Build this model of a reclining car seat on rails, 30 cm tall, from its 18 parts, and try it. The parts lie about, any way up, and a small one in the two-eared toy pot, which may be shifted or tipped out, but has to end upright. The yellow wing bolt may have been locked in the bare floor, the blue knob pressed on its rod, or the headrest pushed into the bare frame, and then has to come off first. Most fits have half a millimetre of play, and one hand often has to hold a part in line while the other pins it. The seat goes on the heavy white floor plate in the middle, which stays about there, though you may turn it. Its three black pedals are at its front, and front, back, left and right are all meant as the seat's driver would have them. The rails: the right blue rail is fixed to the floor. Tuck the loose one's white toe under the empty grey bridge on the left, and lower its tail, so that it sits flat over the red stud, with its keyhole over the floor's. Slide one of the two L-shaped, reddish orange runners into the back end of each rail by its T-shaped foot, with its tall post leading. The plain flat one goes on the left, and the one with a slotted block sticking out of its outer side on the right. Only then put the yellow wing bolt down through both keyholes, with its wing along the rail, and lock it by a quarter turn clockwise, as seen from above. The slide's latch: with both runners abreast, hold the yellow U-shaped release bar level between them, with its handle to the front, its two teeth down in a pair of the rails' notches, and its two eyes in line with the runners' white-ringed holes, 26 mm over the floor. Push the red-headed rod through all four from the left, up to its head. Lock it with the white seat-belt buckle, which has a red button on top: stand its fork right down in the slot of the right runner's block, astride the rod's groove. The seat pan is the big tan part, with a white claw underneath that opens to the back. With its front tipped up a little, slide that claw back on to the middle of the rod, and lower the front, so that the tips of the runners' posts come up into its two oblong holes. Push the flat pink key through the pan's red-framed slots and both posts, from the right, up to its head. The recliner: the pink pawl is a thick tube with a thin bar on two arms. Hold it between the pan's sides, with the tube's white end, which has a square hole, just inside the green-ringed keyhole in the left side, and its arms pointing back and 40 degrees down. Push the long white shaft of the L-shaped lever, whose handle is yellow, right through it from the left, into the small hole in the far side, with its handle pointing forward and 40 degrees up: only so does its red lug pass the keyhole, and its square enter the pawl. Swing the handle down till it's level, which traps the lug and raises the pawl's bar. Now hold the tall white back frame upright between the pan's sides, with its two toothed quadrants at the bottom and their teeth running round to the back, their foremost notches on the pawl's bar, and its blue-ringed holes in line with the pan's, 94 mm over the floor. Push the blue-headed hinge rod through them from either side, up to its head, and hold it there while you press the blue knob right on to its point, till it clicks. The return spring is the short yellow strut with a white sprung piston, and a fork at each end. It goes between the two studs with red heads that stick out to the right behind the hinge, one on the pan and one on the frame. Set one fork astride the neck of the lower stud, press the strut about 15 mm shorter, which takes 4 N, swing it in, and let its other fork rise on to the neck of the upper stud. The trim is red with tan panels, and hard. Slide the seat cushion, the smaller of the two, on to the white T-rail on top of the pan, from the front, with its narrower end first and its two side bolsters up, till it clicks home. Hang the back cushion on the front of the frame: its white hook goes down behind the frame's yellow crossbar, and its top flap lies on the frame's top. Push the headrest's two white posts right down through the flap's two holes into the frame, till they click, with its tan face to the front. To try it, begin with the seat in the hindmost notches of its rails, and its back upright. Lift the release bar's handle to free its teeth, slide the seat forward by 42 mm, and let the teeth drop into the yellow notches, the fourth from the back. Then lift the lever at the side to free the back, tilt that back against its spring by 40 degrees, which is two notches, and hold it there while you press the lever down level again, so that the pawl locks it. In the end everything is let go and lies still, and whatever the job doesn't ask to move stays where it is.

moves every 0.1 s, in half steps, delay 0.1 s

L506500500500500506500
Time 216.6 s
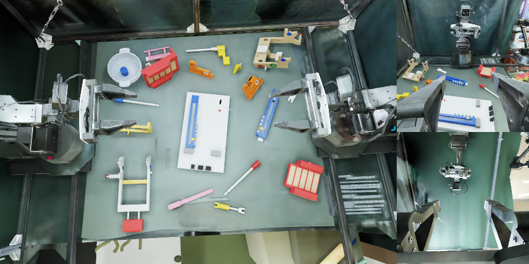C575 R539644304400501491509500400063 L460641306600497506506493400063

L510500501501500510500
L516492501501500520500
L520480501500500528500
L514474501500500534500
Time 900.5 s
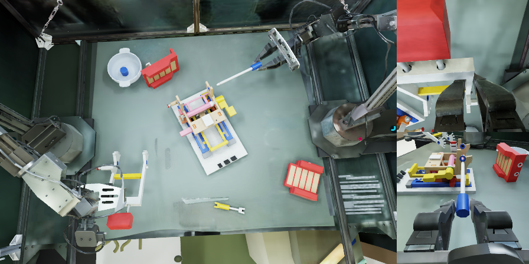C575 R542690359416534458456501590018 L432689260499600510400500497008

L493516512506500506492
L495514512506500506492
L493516512506498506492
L495516512506500506492
L495516514506500506492
L495514512506500506492
L495516512506498506492
L495516512506500506492
L501510510503494510492
L509504509499490512492
L530488504493480516492
L546476499489474519492
L560466500483470521492
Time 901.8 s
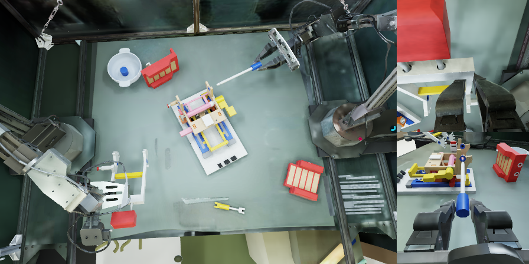C575 R542690359416534458456501590018 L436686260493600504401493487008

L564462504479468523492
L572458508477470521492
L575454511473472518492
L579448519469474516492
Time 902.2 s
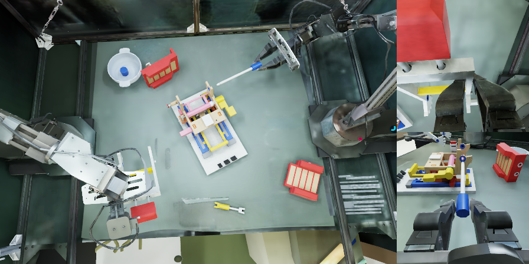C575 R542690359416534458456501590018 L448677261485598486406481472008

L583444523467474514492
L586440535465476510492
L585440543465478508492
L583438553466480502492
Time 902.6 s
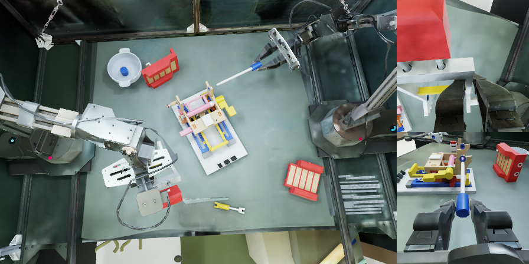C575 R542690359416534458456501590018 L462665266485592465412471462008

L578438561464482500492
L570436567464486496492
L565438574466488494492
L559438580469490490492
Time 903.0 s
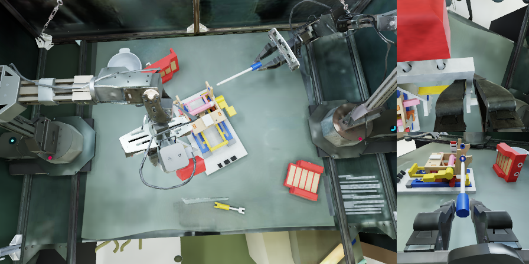C575 R542690359416534458456501590018 L474652278493584446415467459008

L553438585471492488492
L544440593471492486492
L536440596473494482492
L528458592475496482492
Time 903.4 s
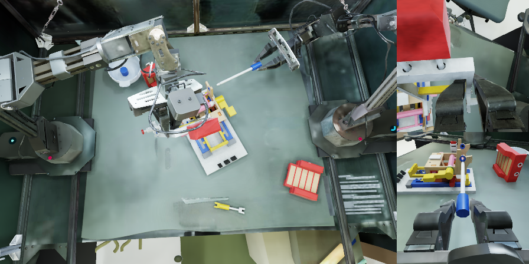C575 R542690359416534458456501590018 L481640293505575434414470459008

L523474588479496483492
L518488571483498485492
L516504571483496483492
L515520575483496481492
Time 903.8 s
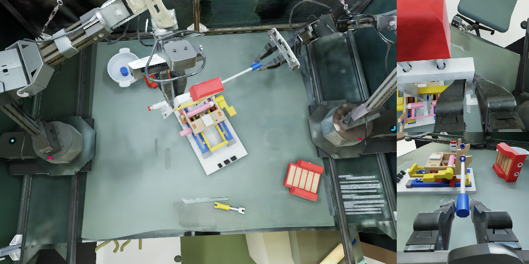C575 R542690359416534458456501590018 L484635307515568428412476459008

L515528579483494483492
L509532575483494485492
L506532563485494489492
L505528550487496489492
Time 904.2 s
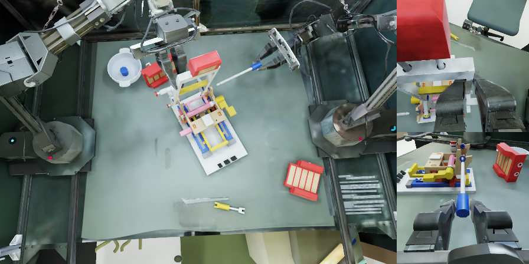C575 R542690359416534458456501590018 L485638319525561425411484457008

L503526542487496491492
L502524536488496493492
L502522526490498497492
L503520522490498497492
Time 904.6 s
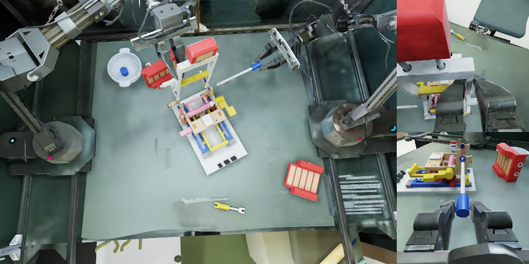C575 R542690359416534458456501590018 L485640325530558424412488455008

L503518518490500497492
L501518520490498495492
L499520522492498498492
L501518522492498496492
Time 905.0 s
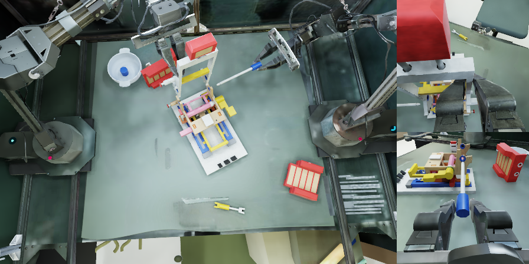C575 R542690359416534458456501590018 L485641327532556424412489454008

L501516520492498498492
L501516514492500500492
L500514508492500500492
L500514504492502500492
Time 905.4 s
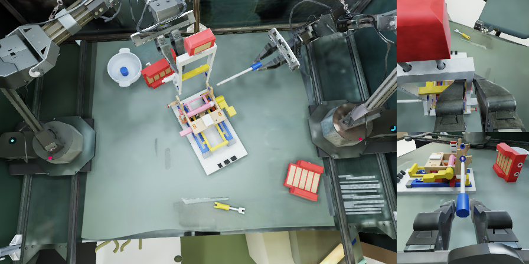C575 R542690359416534458456501590018 L485641329534556424412491454008

L502514504492502500492
L500512504492500501492
L500512506492500501492
L502512506492500501492
L500512506492500501492
L500514506492500501492
L500512508494500502492
L500512506494500502492
L500512506494500502492
L500512506494500502492
L500512506494500502492
L500512506494500502492
L500514506494500502492
L500512506494500502492
L500510506494500502492
L500512506494500502492
L500512506494500502492
L500514506494500502492
L500514506494500502492
L500514506492502501492
L500512506494502502492
L500512506494500502492
L500512506494500502492
L500510506494500502492
L500510504494500502492
L500510506494500502492
L500510506494500502492
L500510504494500502492
L500510506494500502492
L500510506494500500492
L500510504494500502492
L500510504494500502492
L500512506494502502492
L500516504492502501492
L500522504492500501492
L502530504492500501492
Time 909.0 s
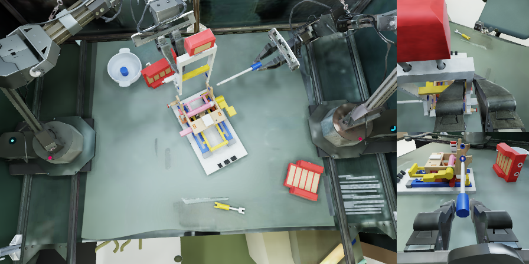C575 R542690359416534458456502590018 L485642329534555424412490454008

L502532504492502501492
L500534504492502503492
L500534504492502503492
L500530504492500503492
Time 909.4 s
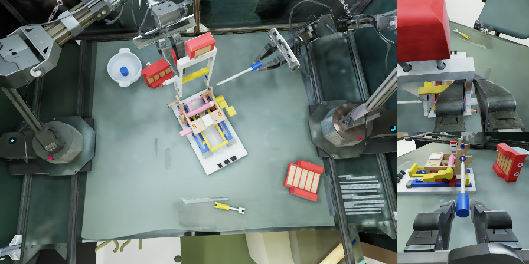C575 R542690359416534458456502590018 L486645329533554423412489454008

L502526504492500501492
L502526504492500501492
L500528504492502501492
L500530502494502502492
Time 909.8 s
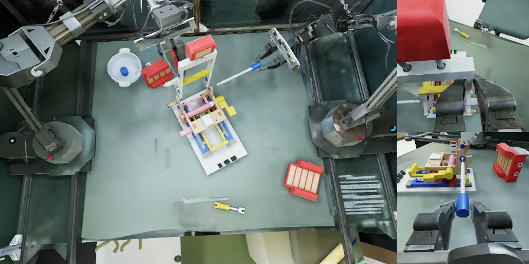C575 R542690359416534458456502590018 L486647329533554423412489454008

L500530504494502502492
L500526504494500502492
L500522504494500502492
L500518504494502502492
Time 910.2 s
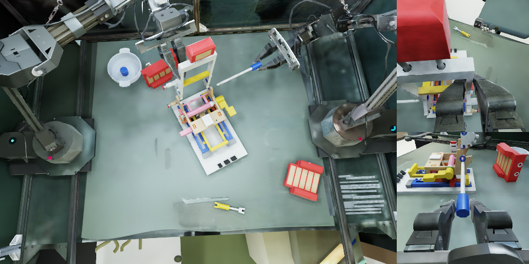C575 R542690359416534458456502590018 L486650329534554423412489454008

L498514502492502501492
L498514504494500502492
L500514504494500502492
L500512502494502502492
L498512502494502502492
L498512504494500502492
L500514504494500502492
L500512504494500502492
L498512502492502501492
L498512504494500502492
L500512502494500502492
L500512502494500502492
L498512502494502502492
L498512504494502502492
L498512504494500502492
L500512504494500502492
L500512504494500502492
L500512502494502502492
L500516504492502501492
L500518504492502501492
L500520504492500500492
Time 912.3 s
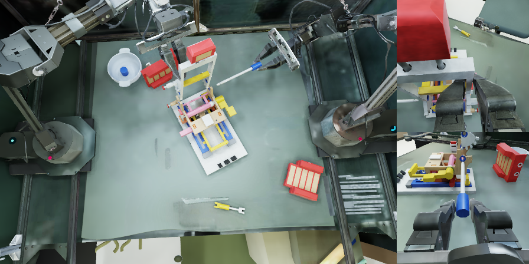C575 R542690359416534458456502590018 L486651329533554423412488454008

L500520504492502498492
L502520504494502500492
L504518506494500500492
L500520504
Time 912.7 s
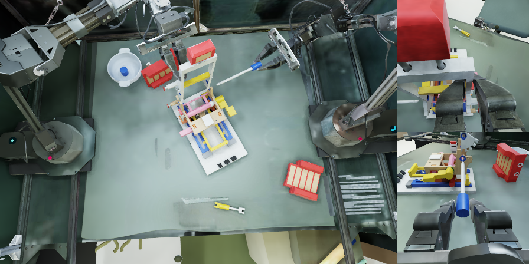C575 R542690359416534458456502590018 L486652329533554422411489455008

L498520502494500498492
L496522502
L496518502496500496492
L494516500
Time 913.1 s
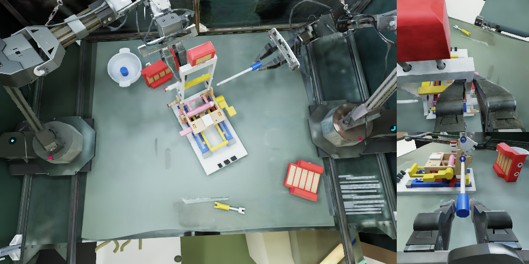C575 R542690359416534458456502590018 L486654329534553422411490455008

L494514502496500496492
L492514500496500496492
L492514501
L492514500498500496492
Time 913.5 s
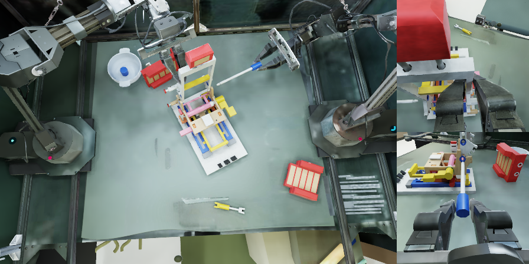C575 R542690359416534458456502590018 L485655329535553423411493455008

L494516500
L494518500
L494514502498500496492
L492514500
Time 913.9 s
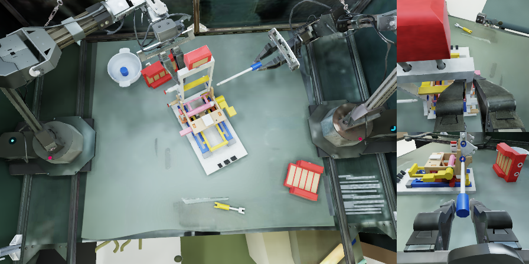C575 R542690359416534458456502590018 L485657329536553423411495455008

L492514500
L492512500
L492512500496500496492
L494512502
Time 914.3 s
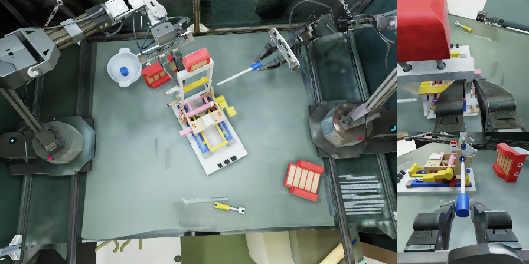C575 R542690359416534458456502590018 L485659328536553424411496455008

L494510502
L496506500
L496502502
L494500502
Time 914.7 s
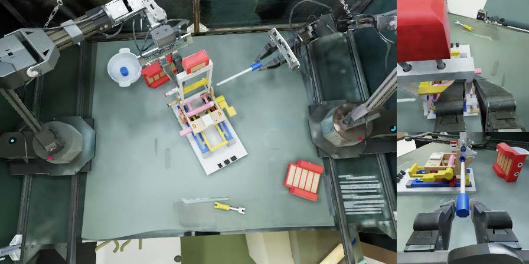C575 R542690359416534458456502590018 L484661328537553424411497455008

L496502502
L496502502
L494500502
L496502500
L494502502
L496500502
L496502502
L496500502
L494500502
L496500502
L496500502
L496500502
L496500502
R498500498 L496504502
R494500498 L494504502
R492502496 L494508502498500498492
R490502493 L494510500
R486502493502498502490 L494512500
